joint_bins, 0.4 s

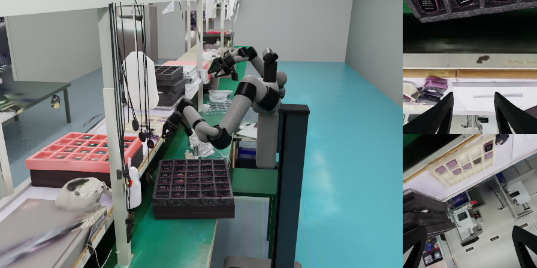R joints 42 72 126 -139 30 -39 -90, 279 -248 562, 79 2 -62, 29 87 39, 89. L joints -32 32 -38 -123 -72 -38 -86, 490 18 298, 56 0 -83, -2 100 -1, 43. Camera 42 1792 968, 14 -93 -34, -99 -15 0

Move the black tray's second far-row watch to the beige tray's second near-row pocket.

128 128 128 128 128 128 128 253 162 186 141 107 110 144 168 122
